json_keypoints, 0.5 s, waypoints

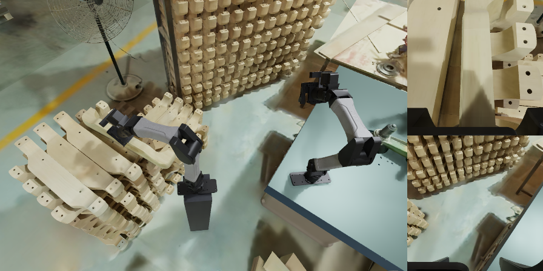R 332 -299 233, 74 -2 -67, -2 -100 1, 74. L 214 626 160, 38 52 -76, 82 -57 2, 38. Camera -394 301 1109, 54 -5 -84, -9 -100 1
{"right": {"points": [243.0, -296.5, 313.9, 332.8, -252.3, 232.7, 331.1, -346.2, 234.1]}, "left": {"points": [168.4, 563.7, 251.9, 237.9, 610.0, 161.0, 190.1, 643.0, 159.8]}}

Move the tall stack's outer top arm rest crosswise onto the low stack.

{"right": {"points": [243.0, -296.5, 313.6, 332.6, -252.3, 232.3, 331.0, -346.3, 233.7]}, "left": {"points": [189.2, 575.8, 336.9, 244.0, 639.1, 250.4, 227.3, 650.2, 250.3]}}
